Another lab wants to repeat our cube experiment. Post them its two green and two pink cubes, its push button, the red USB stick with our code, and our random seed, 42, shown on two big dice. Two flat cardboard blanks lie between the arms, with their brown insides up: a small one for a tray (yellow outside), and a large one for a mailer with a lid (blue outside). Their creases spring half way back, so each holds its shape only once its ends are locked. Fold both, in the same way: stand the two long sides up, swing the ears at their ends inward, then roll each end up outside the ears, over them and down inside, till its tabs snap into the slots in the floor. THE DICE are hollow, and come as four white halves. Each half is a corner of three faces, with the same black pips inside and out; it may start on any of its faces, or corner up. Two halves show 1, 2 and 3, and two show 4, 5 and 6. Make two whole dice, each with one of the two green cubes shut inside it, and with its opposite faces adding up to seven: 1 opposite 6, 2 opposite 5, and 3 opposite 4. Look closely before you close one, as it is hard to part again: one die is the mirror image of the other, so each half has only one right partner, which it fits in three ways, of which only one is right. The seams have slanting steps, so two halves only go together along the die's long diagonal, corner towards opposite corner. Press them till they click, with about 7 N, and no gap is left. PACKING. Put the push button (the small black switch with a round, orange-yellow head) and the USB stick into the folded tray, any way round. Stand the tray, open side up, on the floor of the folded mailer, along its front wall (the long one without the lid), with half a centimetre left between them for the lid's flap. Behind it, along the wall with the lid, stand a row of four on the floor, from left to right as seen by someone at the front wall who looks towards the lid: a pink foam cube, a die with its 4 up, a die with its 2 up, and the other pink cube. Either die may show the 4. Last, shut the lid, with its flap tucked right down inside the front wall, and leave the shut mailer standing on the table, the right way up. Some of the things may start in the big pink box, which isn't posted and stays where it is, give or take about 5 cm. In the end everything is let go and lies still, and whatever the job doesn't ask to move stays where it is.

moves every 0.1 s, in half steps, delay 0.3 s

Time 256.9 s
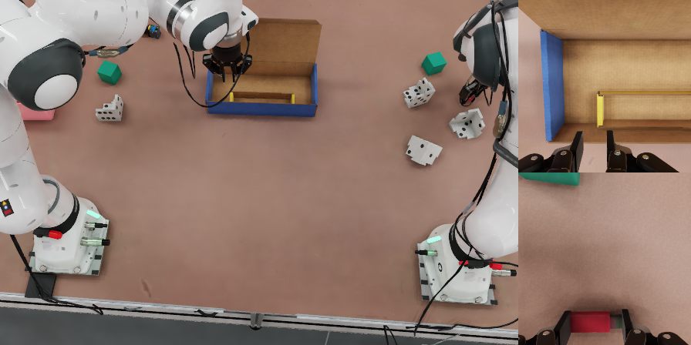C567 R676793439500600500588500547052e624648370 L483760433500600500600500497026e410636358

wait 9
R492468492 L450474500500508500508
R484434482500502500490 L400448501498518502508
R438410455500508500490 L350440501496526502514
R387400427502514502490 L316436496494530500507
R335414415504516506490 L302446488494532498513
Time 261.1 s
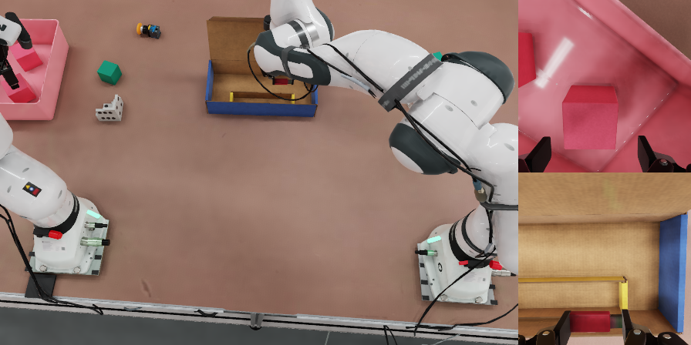C567 R523765434502600501600498497052e581653339 L320770439487599490559500419083e372629363

R494510502 L500502506
R500504504 L502502504
hold
R502496500
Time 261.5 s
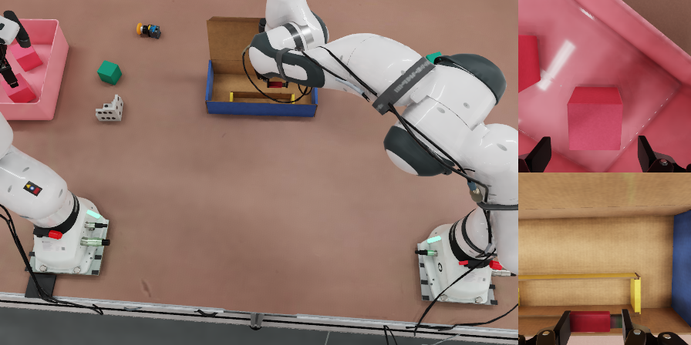C567 R519767433501600499600499497052e579655340 L319769440489599491558500419083e372629364

R502494498
R502496498
R502496496
R502496496
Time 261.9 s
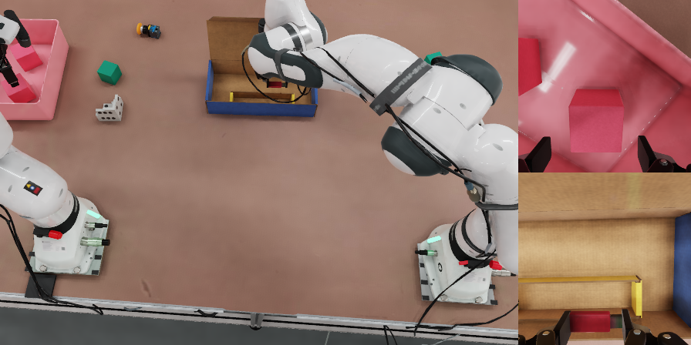C567 R519768433501600500600499496052e579656340 L320769441489599492558500418083e372629364

R502496496
R502496496
R502496496
R502496496
R502496496
R502496496
R502496496
R502498496
R504500498
R504500498
R504502498
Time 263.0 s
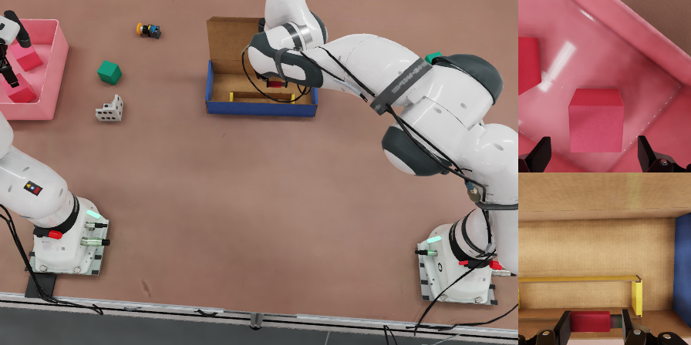C567 R519767433501600500600499497052e579655340 L319770440489599492558500418083e373629364

R504502498
R506530496 L500522500
R508558496 L498546500500502500500
R508582496 L494566498
R504594502 L490574492498506502500
R500582510 L488562490496504502500
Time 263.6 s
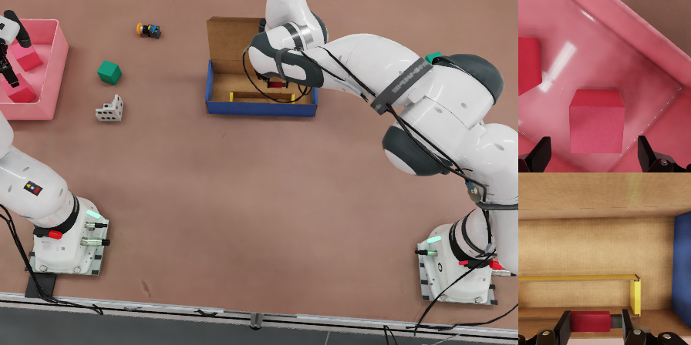C567 R519768433501600499600499497052e579655340 L320770441489599492558500419083e373630365

R498574516 L490540492
R494566518 L494518496
R492550518 L498504502
R492546518 L498496504
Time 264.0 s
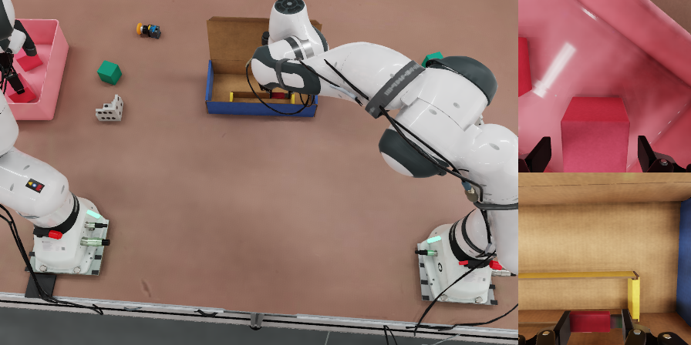C567 R521778430501600498600499497052e577657340 L319779440488599492558500418083e376633373

R492544516 L498496504
R490544516 L500496504
R492538516 L502496502
R492538518 L504498502
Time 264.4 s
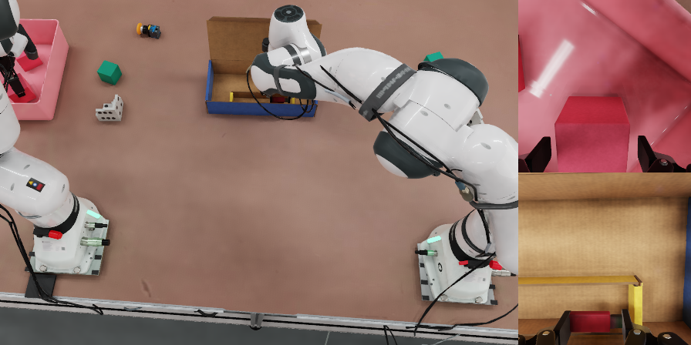C567 R522783430501600498600499497052e576660341 L318781440488599491558500418083e376635375

R492538518 L506498500
R492538518 L506498498
R492540518 L504498498
R492538518 L504498498
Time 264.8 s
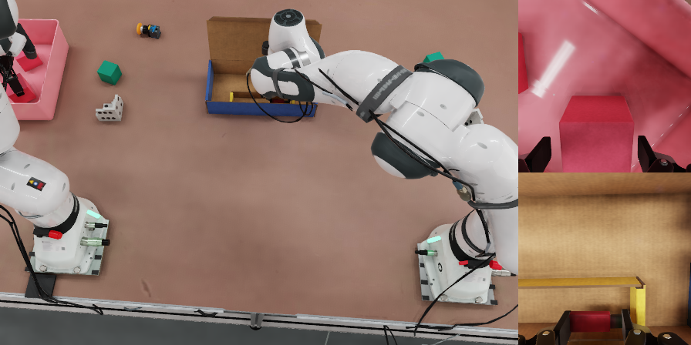C567 R522786430501600498600499497052e575661342 L318781440488599492557500418083e376635375

R490534518 L504498498
R490528518 L504498498
R490524518 L502496498
R490522518 L502496498
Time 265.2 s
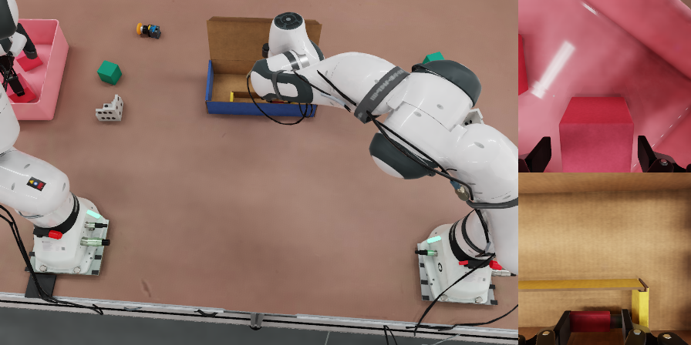C567 R522788429501600498600499497052e575662342 L318781440488599492557500418083e376635375

R490522518 L502496500
R490522518
R492520518
R492514516
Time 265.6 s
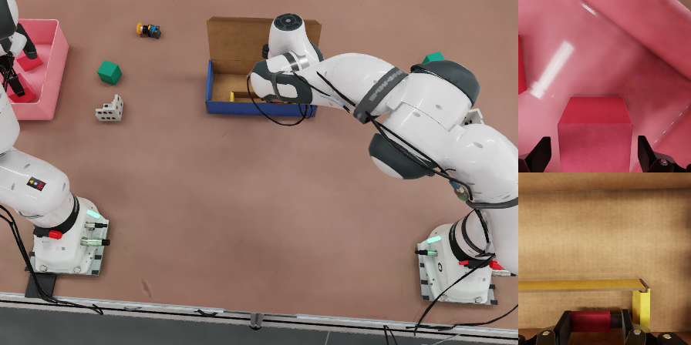C567 R522789429501600498600499497052e574663342 L318781440489599492557500418083e376635375

R492508512
R492502506
R496498502
R500496498
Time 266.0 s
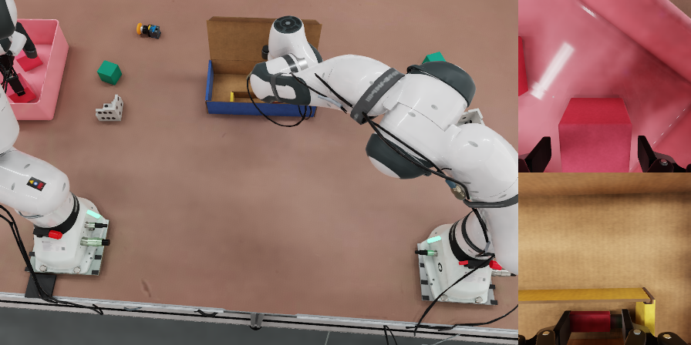C567 R522792431501600499600499497052e574664343 L319781440489599492557500418083e376634375

R502496496
R502496496
R502496496
R502496496
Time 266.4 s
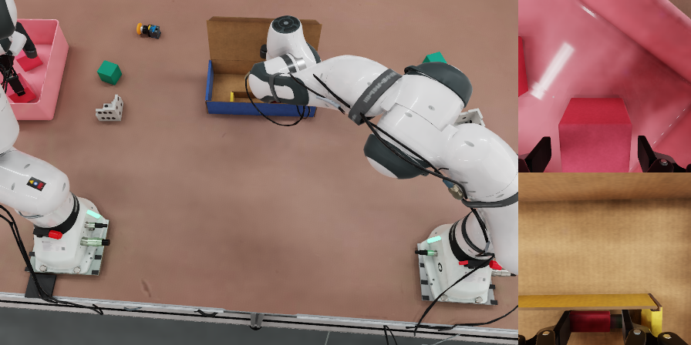C567 R520792432500600500600500497052e573666344 L319781440489599492557500418083e375634375

R502496496
R502496496
R502496496
R502498496
R502496496
R502496496
R502496498
R502496498
R502496498
R502496498500500500514 L500502498500500500460
R502496498500500500506 L500502498500500500460
R502498498500500500506 L500502498500500500460
L500502498500500500460
L500500500500500500460
L500500500500500500460
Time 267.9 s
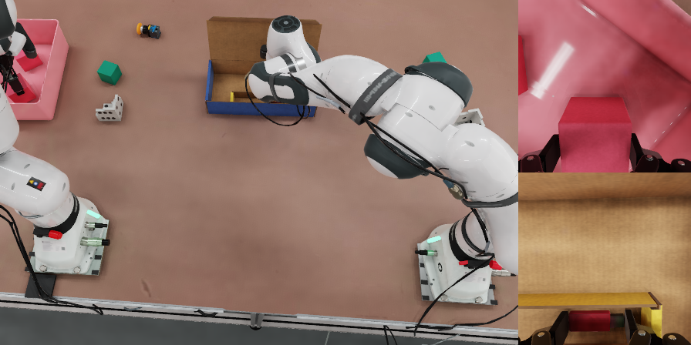C567 R520792432500600499600500497058e573665344 L319781440489599492557500418062e375634375

L500500500500500500460
hold
hold
hold
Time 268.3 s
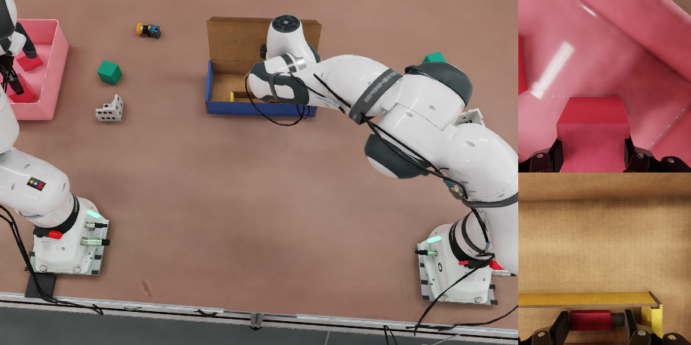C567 R520792432500600499600500497058e573665344 L319781440489599492557500418056e375634374

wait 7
R500472500 L504464496500504500490
R500446500 L506426492500508500490
R500420500 L524374478500520498490
R504406498 L548334468504530494490
